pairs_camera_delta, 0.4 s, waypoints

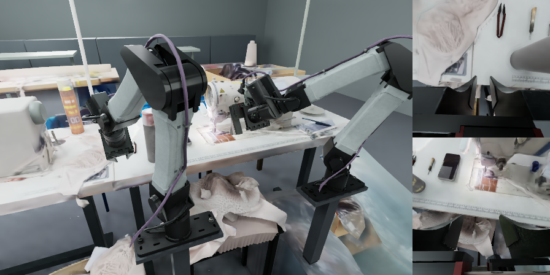R 132 -34 842, -42 8 91, 87 -24 42, 86. L -287 64 771, -27 30 92, 91 -23 34, 30. Camera 480, 0 -89 -46

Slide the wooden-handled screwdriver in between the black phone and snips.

R: position x=+0 y=+0 z=+0 rotation rx=+0.0 ry=+0.0 rz=+0.0 grip=+1 | L: position x=+34 y=+1 z=-6 rotation rx=+15.7 ry=+3.7 rz=+10.8 grip=+1
